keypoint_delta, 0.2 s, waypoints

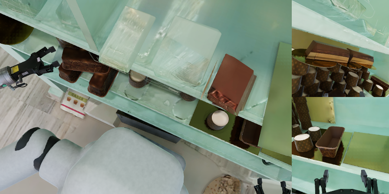R 418 845 -74, 13 25 96, 99 0 -13, 70. L -303 719 327, 90 -2 43, 39 -38 -84, 70. Camera 929, 0 97 26, 100 0 0

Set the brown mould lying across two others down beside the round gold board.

R500500500495500501504500500 L490551550505540505486555498
